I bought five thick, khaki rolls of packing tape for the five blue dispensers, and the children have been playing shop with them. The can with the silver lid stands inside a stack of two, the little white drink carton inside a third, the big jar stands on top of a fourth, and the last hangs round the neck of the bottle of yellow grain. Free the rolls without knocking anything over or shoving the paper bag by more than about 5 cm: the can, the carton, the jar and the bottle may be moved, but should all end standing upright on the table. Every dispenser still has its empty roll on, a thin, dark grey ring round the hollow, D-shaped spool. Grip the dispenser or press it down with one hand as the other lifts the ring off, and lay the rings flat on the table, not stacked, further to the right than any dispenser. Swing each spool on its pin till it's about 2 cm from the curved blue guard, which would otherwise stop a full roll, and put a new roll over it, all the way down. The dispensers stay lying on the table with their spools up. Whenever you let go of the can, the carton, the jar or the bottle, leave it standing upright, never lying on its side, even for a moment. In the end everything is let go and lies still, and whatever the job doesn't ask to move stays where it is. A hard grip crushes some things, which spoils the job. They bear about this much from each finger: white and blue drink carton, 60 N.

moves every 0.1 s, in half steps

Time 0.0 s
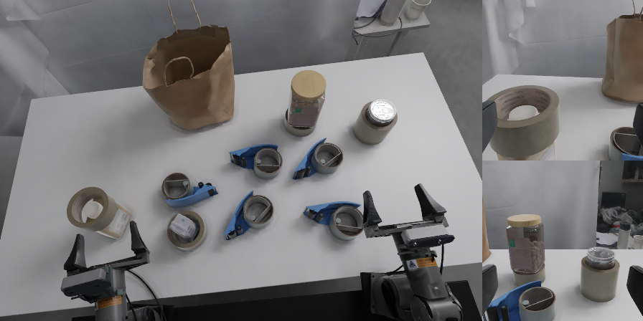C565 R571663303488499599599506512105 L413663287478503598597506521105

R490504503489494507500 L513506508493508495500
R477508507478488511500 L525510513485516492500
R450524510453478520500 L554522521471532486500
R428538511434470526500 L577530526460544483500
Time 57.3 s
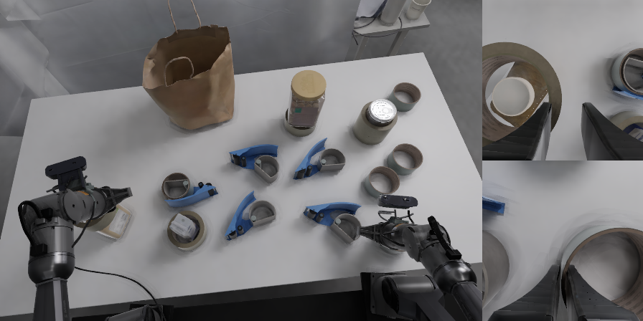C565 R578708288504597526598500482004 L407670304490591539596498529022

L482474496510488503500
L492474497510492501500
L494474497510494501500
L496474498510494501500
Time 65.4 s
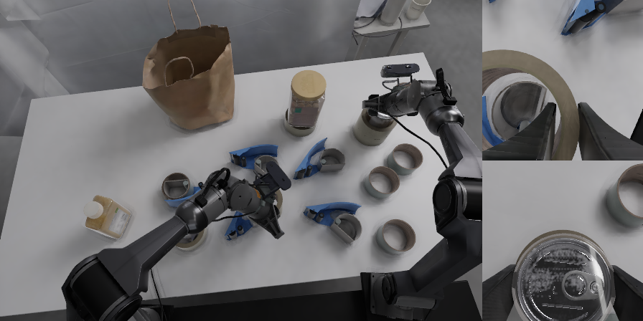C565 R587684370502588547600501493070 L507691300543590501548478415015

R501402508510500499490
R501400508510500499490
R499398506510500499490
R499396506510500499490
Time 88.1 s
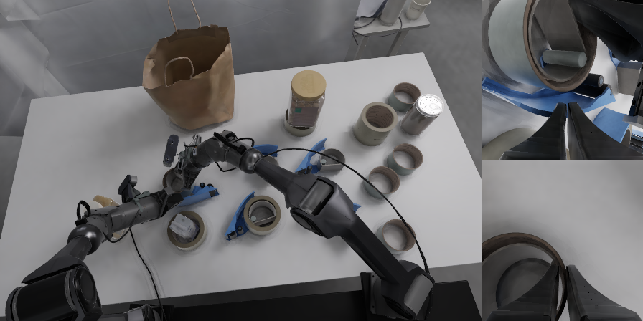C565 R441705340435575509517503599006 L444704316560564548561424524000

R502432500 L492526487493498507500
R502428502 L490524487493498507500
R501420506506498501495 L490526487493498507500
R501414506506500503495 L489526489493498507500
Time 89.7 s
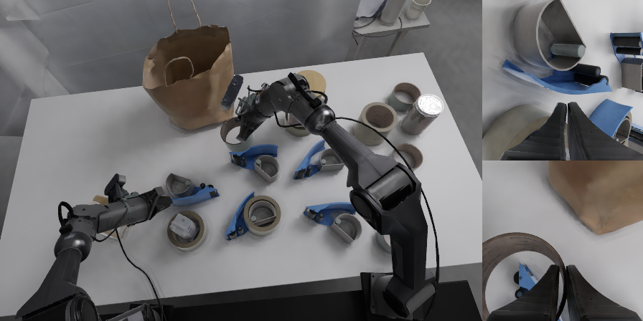C565 R491674364453582531548495587006 L438696311555571544567431528000

R620430658511576538495 L518452466514534536540
R615430661511580544495 L527458457520546549540
R615430663510582552495 L530458455527558560540
R617438663509584558495 L524460455530564564535
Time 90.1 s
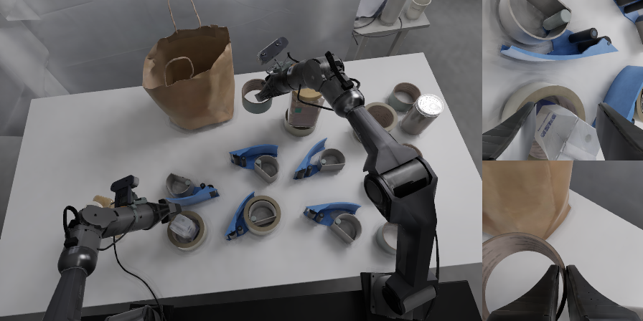C565 R509667385454572552580508559006 L442692303545582536587451501051

R628458653507584557495 L521462458531568562521
R639474646505582555495 L521462460529568560508
R652496623503576545495 L518466468528560550500
R662514609502570536495 L515468474527552542500
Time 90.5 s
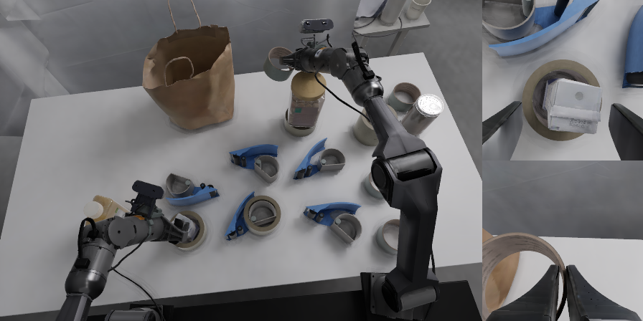C565 R529669404463563568592533519006 L444690296530590532590483461065

R669534583500560518495 L512474485523538529500
R673546566500552502495 L511482489516528520500
R677556548498542486495 L509486495511514509500
R677564534497534475495 L506484499508504503500
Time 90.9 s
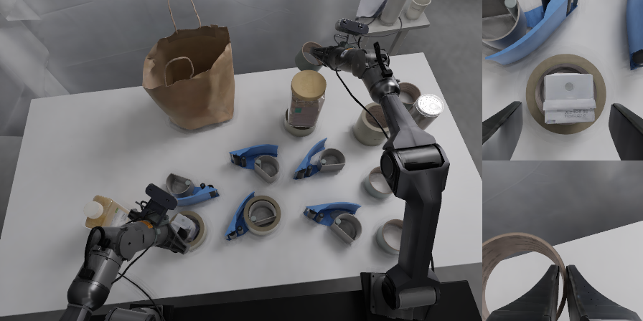C565 R553680411481567572593536490006 L445689294524591533584497445065

R678570524494526467495 L504482502506498499500
R679572518493522461495 L504482502504498497500
R675570515491516459495 L506482503504498497500
R668564513491514457495 L506480503504498497500
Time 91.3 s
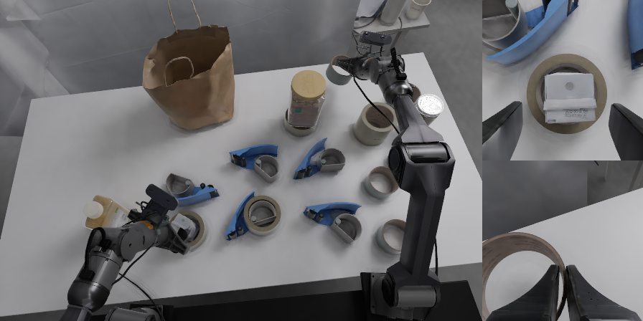C565 R579695412502575566596516478006 L445689294524591534584498446065

R637552513494510463495 L504482502504498497500
R611542514500506470495 L504486502
R573536515504504480495 L504492500
R544534518507502489495 L502496498
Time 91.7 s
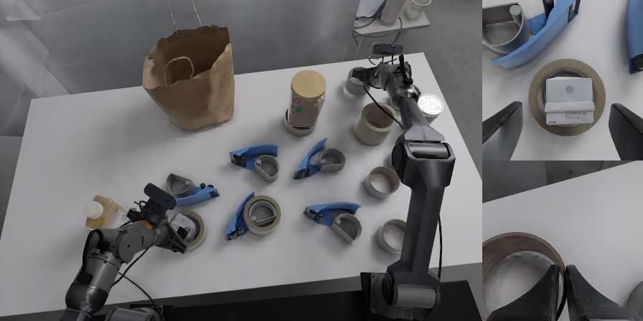C565 R594706411515578561597502474006 L445687295525590536584498446065

R526524519511500493495
R520518517509500495495
R519512512507500495495
R517510506505500495495
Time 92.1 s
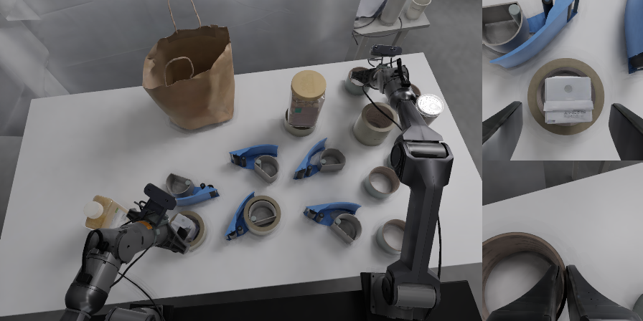C565 R594708413515576564597502474006 L445687295525590535584498446065

R518510504
R518510504
R518510502
R518510502
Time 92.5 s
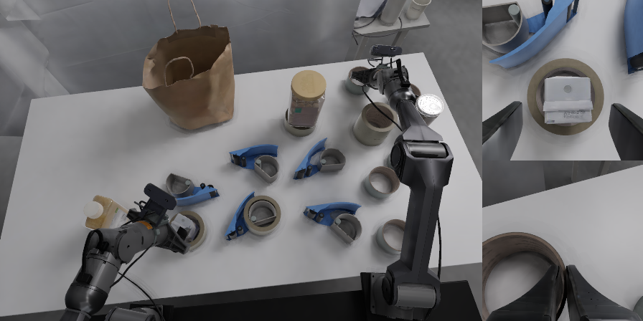C565 R595708414516575564597502474006 L445687295525590535584498446065

R514510502
R512510501
R510510499
R508510499
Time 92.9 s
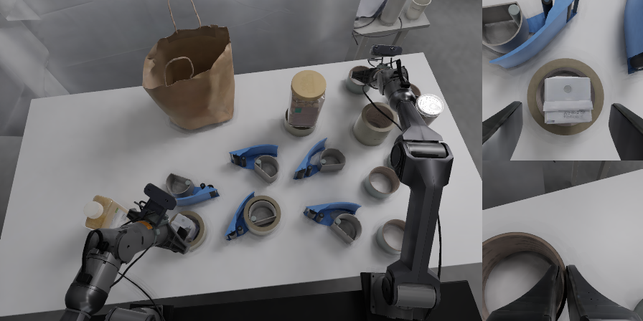C565 R595707414516574566597501474006 L445687295525590535584498446065

R506510497
R506510497
R504508497
R504508497
R504508497
R504508497
R504506497
R504508497
R504506497
R504506497
R502506496
R502506496
R502506496
R502506496
R502506498
R502504498
R500504498
R500504498
R502504498
R500504498
R500504498
R500504498
R500504498498500500514 L502508498
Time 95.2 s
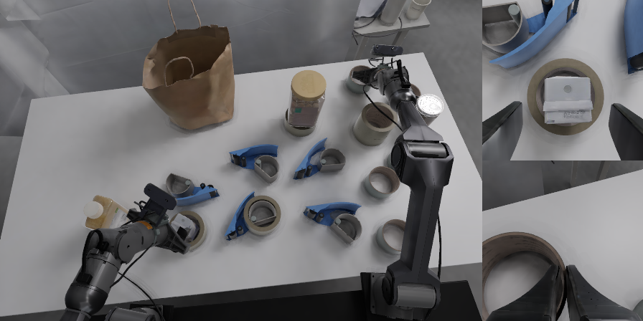C565 R596708414517574566597501474007 L445687295525590535584498446065

R500504498498500500514 L504516499
R497484492498500500511 L506526501
R483440494 L507532505
R476412481506500503500 L507542509
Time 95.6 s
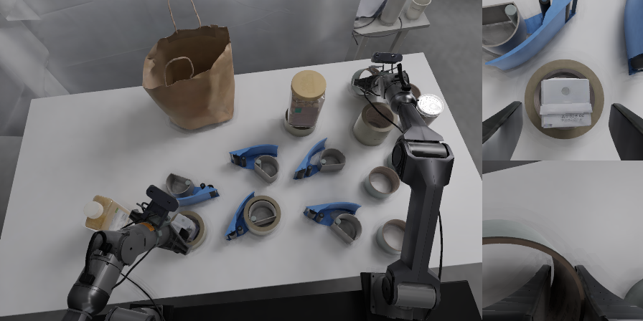C565 R598714409518579559597498474019 L446689295525589537584499446065

R474370481514500504500 L509546511
R460358467512492501509 L507550509
R449362455506486501509 L507548507
R433372423494478499505 L505544505
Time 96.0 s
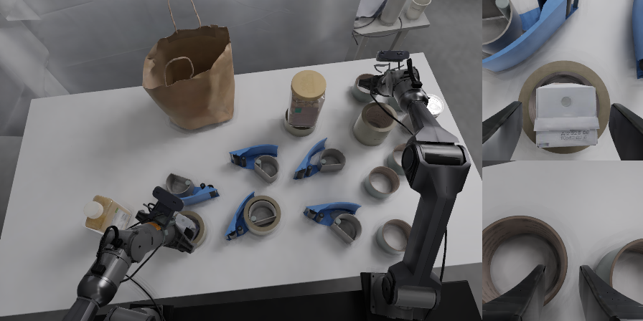C565 R597703400517582555597494478027 L447696296525590536585498447065

R416376399486470502500 L503540504
R403386383483466506500 L502528502
R400398377485466510500 L502518500
R407418390486472512500 L500512498
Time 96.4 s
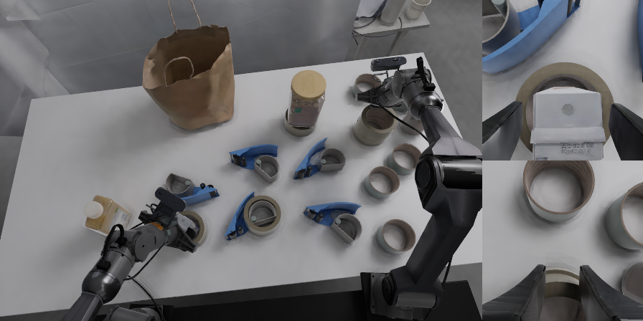C565 R588692378508591541600493495027 L448699297525590537585498447065

R415436401488476515500 L500512498
R432452433494482513500 L500512498
R445456459501488512500 L500512496
R457454491509494509500 L500508496498502500472
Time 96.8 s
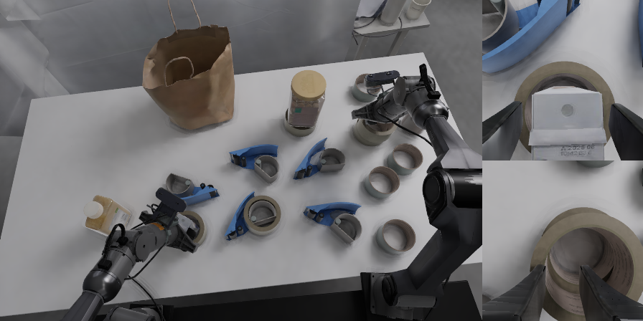C565 R581692365501596529600498505027 L448700297525590536585498447059

R465450508513496508500 L500504498498502500472
R470448516517498506500 L500502500498500500485
R472446519517500506500 L500502500498500500493
R471446521518500504500 L500502500498500500494
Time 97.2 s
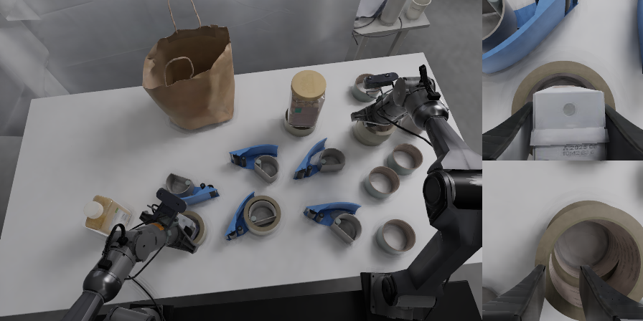C565 R581692364500596528600499506027 L448700297526590536584498446044

R471446521518500504500 L500502500500500500494
R477454519516500504500 L500500500500500500504
R486466516512502503500
R494482513508502503500 L500482500
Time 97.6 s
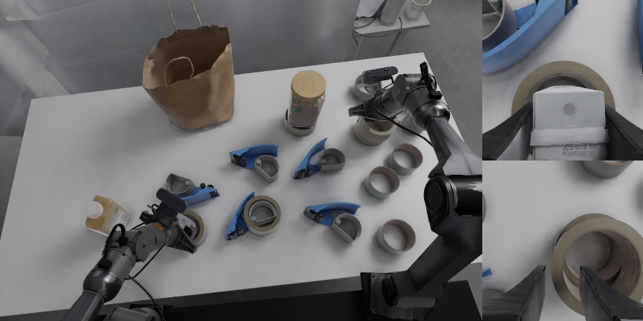C565 R578686365498594534600500507027 L448700297526590536584498446044

R497492508 L500462500
R500498504 L500434498
L498408504
L497406508506498501500
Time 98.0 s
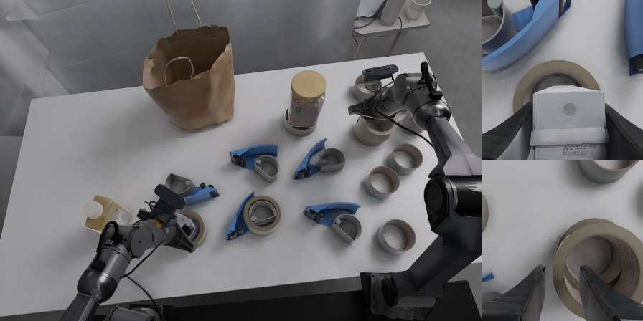C565 R577686366497594535600500506027 L448692296526591532583496445044

L497418506506498501500
L496446503506498501500
L496464503506498501500
L495476505508498499500
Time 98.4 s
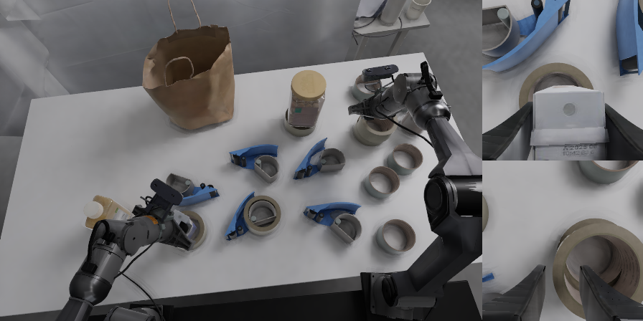C565 R577686366497594535600500506027 L448687295526592531583495445044

L495478507508498499500
L497478508508498499500
L499480508508500499500
L499482506508500499500
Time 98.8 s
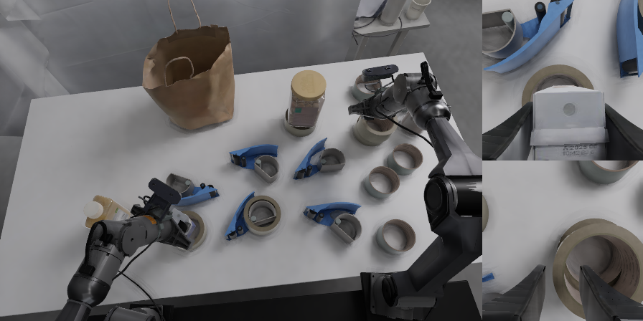C565 R577686366497594535600500506027 L448685296526591533584496446044

L499490506
L500494504
L500498504
hold
R499504494 L481492490502492502500
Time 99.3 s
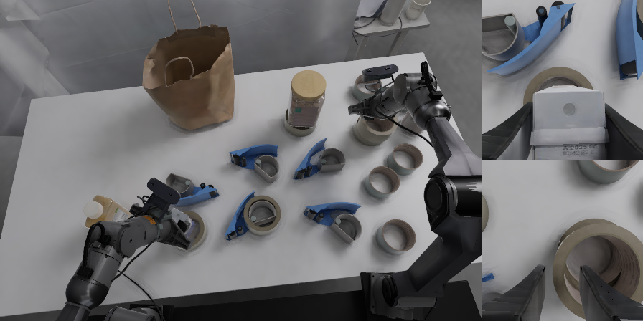C565 R577686366497594535600500506027 L448684296526590535584497446044

R496508487 L464488478502484502500
R494518485 L429492453501464504500
R494526485 L404504430501448504500
R495536493 L401524421498438504500
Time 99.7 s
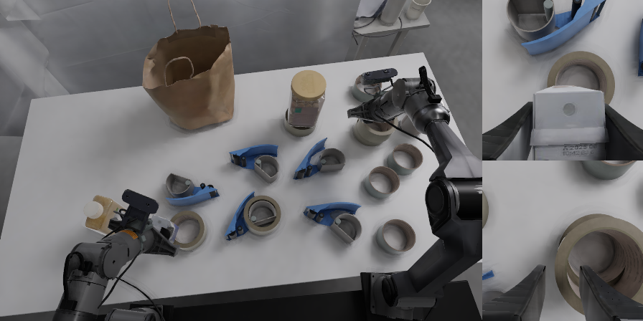C565 R577687364497593536600500506027 L436681290516588544593501464044

R496544501 L409540424494436501500
R497548506 L427566439491436495500
R497554506 L438584446489438493500
R496554503 L462588465491458493500
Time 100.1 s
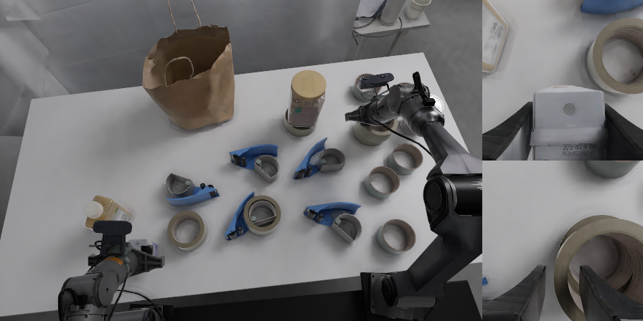C565 R577693366497593537600500506027 L424690279502590544600499498044

R496550501 L480580483495476495500
R496536498 L492558497500490498500
R497526496 L498544502
R497518496 L498530500
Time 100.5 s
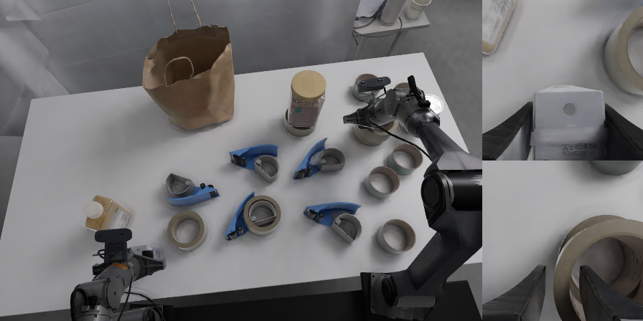C565 R577696366497593537600500506027 L422698278500589545600498505044

R497516496 L500520498
R497516494 L500512498
R497516494 L502510498
R499514494496500501473 L502510498
